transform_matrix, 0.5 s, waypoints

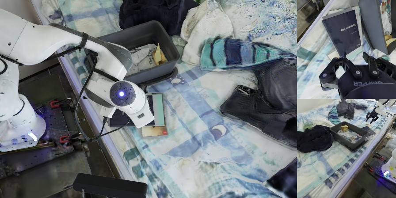R 453 -234 155, 27 30 -91, 61 68 40, 59. Camera 252 -745 1173, 20 45 -87, 92 -40 0
matrix: -0.746 0.608 0.272 0.453 0.666 0.683 0.300 -0.234 -0.004 0.405 -0.914 0.155; gripper: 0.059

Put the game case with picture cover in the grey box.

matrix: -0.537 0.533 0.654 0.333 0.843 0.361 0.399 -0.216 -0.023 0.766 -0.643 0.151; gripper: 0.056
